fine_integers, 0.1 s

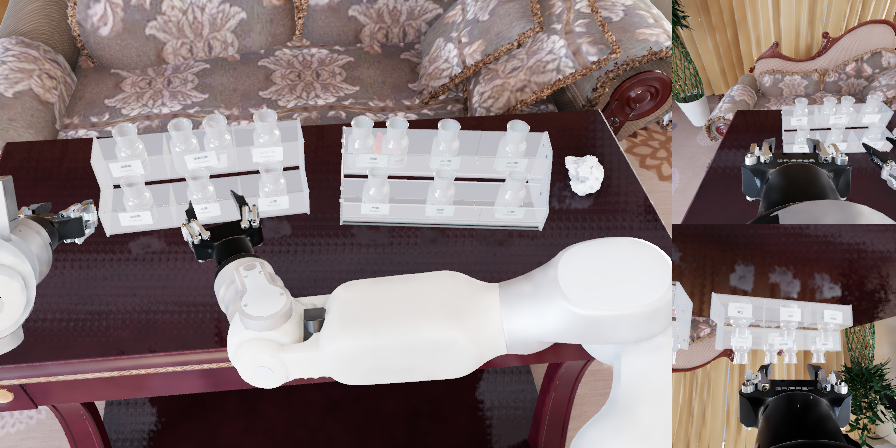R 633 144 152, 92 33 -22, -34 94 0, 59. L 582 321 200, 85 7 -53, 8 -100 0, 53. Camera -3 -11 838, 65 -2 -76, -2 -100 1
63332,14438,15240,-3094,17750,2441,5913,58154,32052,20028,-27105,-1137,-15043,5321

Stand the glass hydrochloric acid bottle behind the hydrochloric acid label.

62989,14522,15448,-3096,17762,2490,5988,58162,32050,20011,-27102,-1155,-15044,5384
